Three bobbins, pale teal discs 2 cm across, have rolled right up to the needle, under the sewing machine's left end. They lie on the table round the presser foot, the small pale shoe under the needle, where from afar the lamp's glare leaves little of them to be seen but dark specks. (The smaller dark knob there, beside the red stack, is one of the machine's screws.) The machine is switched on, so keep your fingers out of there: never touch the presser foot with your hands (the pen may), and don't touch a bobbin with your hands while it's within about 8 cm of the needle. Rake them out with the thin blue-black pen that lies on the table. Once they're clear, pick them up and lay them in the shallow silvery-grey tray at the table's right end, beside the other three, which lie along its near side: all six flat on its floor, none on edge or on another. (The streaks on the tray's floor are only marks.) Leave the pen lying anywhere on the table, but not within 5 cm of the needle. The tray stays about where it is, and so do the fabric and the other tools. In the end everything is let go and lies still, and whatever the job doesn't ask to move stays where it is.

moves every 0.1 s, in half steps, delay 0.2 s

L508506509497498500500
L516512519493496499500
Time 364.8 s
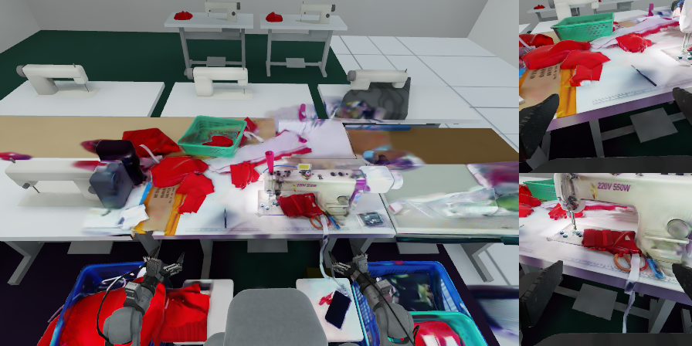C546 R582735374470525592595498531101e599746218 L418736371519526595598501480100e414749217

L540520542484494500486e448500548
L557530562477490502486e389470573
L584540577472490502474
L594552587468488504482
L596562594462486504474e376438745
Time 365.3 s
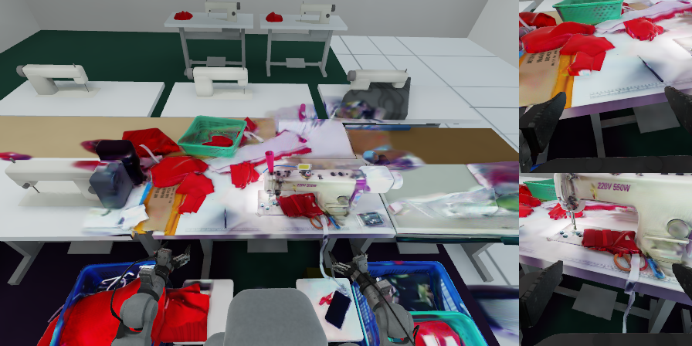C546 R582735374470525592595498531101e599746218 L424742381511538592599498489087e403747229

L594570602458482506482e433456777
L592568608458480509473e497478785
L595566614455480509482e553492781
L593560609458482509477e587498749
L586548603464484508485e602492707
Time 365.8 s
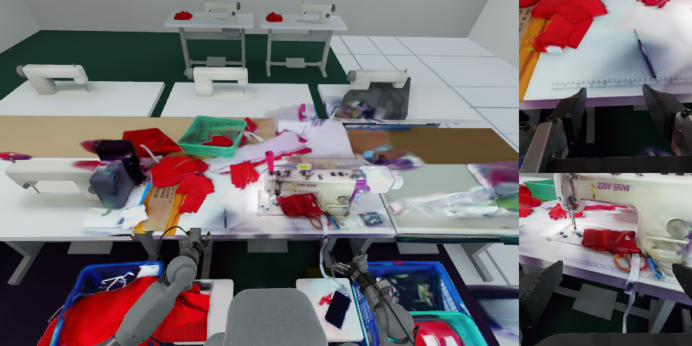C546 R582735374470525592595498531101e599746218 L445758402498566575600496506045e388739278

L567544587483492504489
L546554572
L533554542e518486534
L523538522e499472528
L502514513
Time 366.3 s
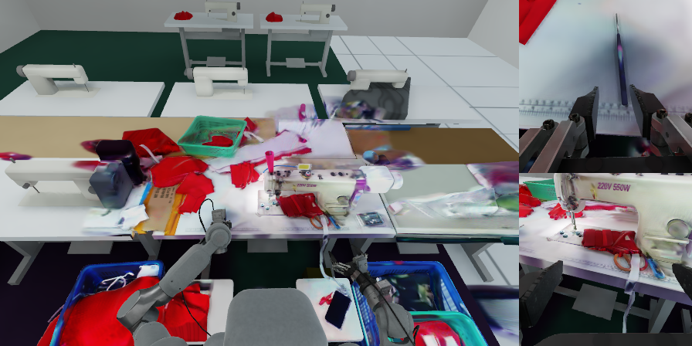C546 R582735374470525592595498531101e599746218 L461771421491576564599500513029e403739311

L499506504
hold
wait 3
L497506503
L499512504
L500510503e481470510
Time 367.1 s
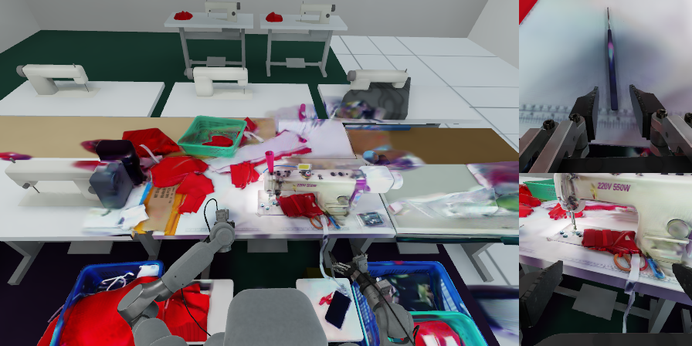C546 R582735374470525592595498531101e599746218 L462773423491576564599501513029e402736314

L503512500e475460513
L497510503500502503500
L500512500
L498512499e485474508
L498514499e482468508
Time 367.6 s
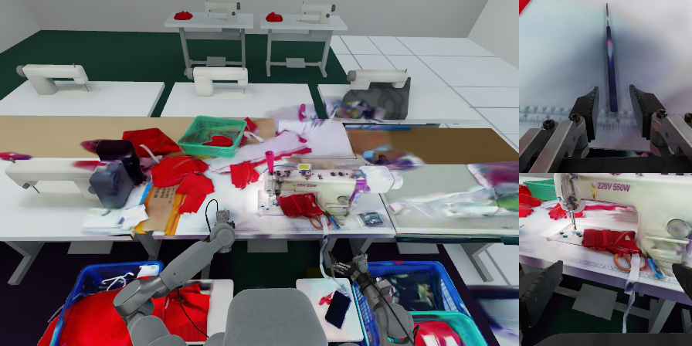C546 R582735374470525592595498531101e599746218 L462775424491576564599501513029e400731316

L496508502
L500510500
L500514500
L500512500e491476508
L500516497e489472509
